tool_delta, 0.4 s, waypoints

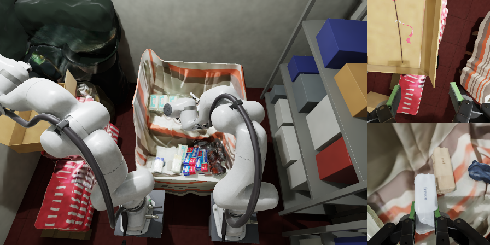R 80 1197 796, 49 73 47, 70 -1 -72, 29. L -750 870 653, -4 99 14, 97 0 26, 80. Camera 1240, 0 86 51, 100 0 0

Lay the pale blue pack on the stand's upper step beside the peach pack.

R494495514500502500471 L500500500500500500499
